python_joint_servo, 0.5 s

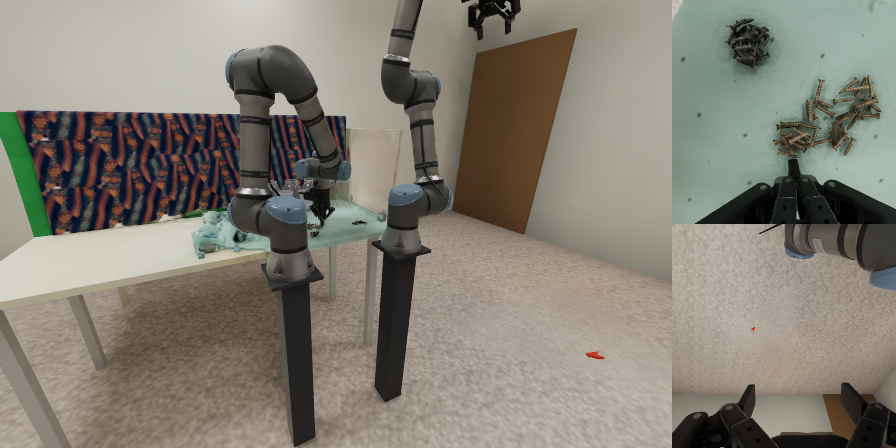R joints -85 -106 32 -12 -61 89, -46 -485 715, 9 -47 -88, 99 11 5, 88. L joints 35 -81 133 -142 -90 -180, 344 -36 15, 0 -1 -100, 82 58 0, 0. Camera -757 422 445, 85 -41 -34, -43 -90 0
right.servo_j([-1.482, -1.858, 0.554, -0.214, -1.071, 1.549])
right.gripper.move(0.088)
left.servo_j([0.617, -1.421, 2.323, -2.477, -1.573, -3.146])
left.gripper.move(0.000)

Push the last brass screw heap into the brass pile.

left.servo_j([0.613, -1.422, 2.328, -2.480, -1.576, -3.105])
